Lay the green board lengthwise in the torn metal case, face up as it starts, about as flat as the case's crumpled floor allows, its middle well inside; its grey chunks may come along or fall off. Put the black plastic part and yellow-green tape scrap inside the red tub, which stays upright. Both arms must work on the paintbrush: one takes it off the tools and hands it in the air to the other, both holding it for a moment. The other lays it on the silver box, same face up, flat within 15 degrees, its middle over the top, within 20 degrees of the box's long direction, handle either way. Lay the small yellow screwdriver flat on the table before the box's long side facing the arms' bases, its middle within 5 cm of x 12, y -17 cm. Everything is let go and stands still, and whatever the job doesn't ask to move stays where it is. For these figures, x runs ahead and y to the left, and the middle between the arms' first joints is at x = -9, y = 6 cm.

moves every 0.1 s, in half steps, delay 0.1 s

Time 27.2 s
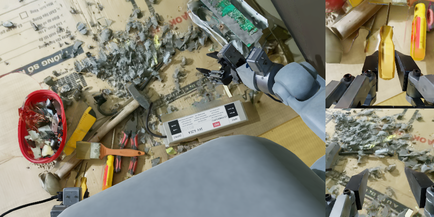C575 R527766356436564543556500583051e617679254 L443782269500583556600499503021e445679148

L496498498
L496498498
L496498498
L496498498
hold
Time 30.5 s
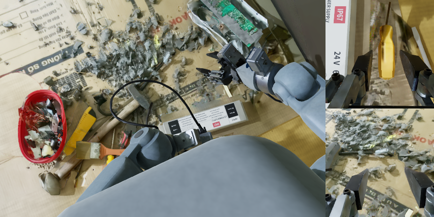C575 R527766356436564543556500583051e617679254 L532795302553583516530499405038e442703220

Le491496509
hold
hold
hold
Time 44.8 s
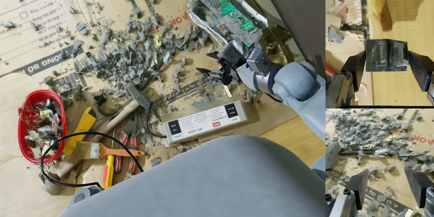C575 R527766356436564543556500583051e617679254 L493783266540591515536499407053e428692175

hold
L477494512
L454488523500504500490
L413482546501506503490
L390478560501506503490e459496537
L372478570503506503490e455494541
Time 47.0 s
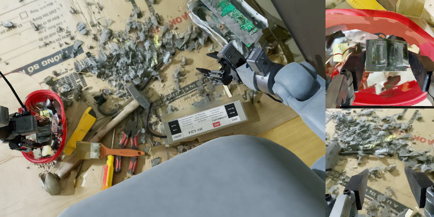C575 R527766356436564543556500583051e617679254 L417776307542590507518499402053e398680216

L490506498499500502517
L490498502501500503514
L491500500
L494500499
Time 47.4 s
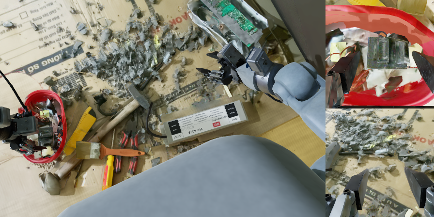C575 R527766356436564543556500583051e617679254 L416777307542591507518499402068e397679217

L494500499
L494500499
hold
hold
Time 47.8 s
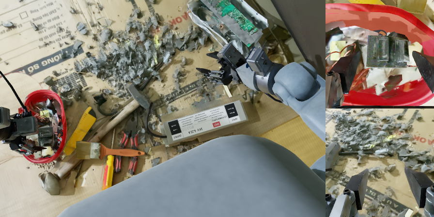C575 R527766356436564543556500583051e617679254 L416777307541591507518500402069e397679217

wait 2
L502474501
L504450500
L528448497500506504500
L551458490500512509500
L593490478500520515500e490490493
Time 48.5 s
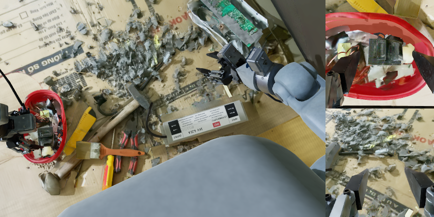C575 R527766356436564543556500583051e617679254 L418769307538592506516500401069e395677215

L614516466499524522500e498498504
L617522465498526519500
L608516474500522515500
L577514480498516510500
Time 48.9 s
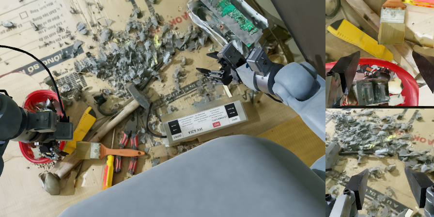C575 R527766356436564543556500583051e617679254 L436771302524597501503500400069e395677216

L561510481498512505500
L526506492e497496512
L515500496e494492508
hold
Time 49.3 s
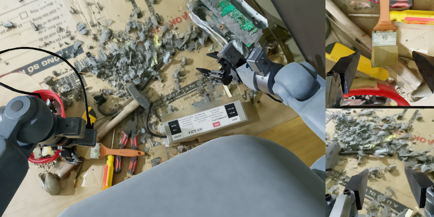C575 R527766356436564543556500583051e617679254 L446773299520598499496499400069e397679218

hold
hold
hold
L509520500
L518540499
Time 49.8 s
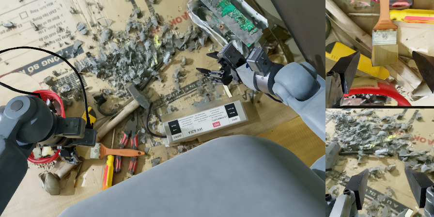C575 R527766356436564543556500583051e617679254 L446773299520598499496500400069e397678219

L522554495498504499500
L522556490
L514548493
L510540493
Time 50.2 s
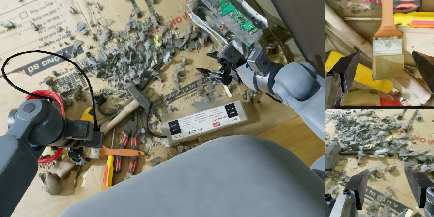C575 R527766356436564543556500583051e617679254 L449782299520598499495500400069e400681221

L504532495
L502530496e504502506
L502520495500500500462e500500504
L501508498500502500463
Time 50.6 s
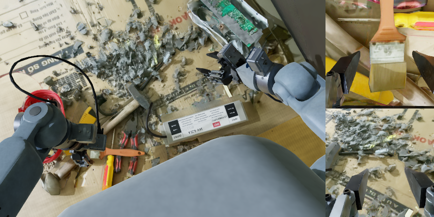C575 R527766356436564543556500583051e617679254 L450788299520598498495500400064e402683222

L500500500500500500473
L500500500500500500487
L500500500500500500487
L502500501500500500487
L502482501
L500464500
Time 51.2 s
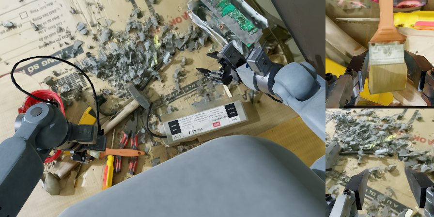C575 R527766356436564543556500583051e617679254 L450788298520598498494499400045e402682222

L500444504
L500436504
L502448505
L502462505
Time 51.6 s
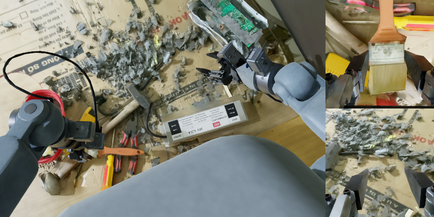C575 R527766356436564543556500583051e617679254 L450779298520598498494499400045e399680221

L501482503
L498492504e491492505
Le494492504
hold
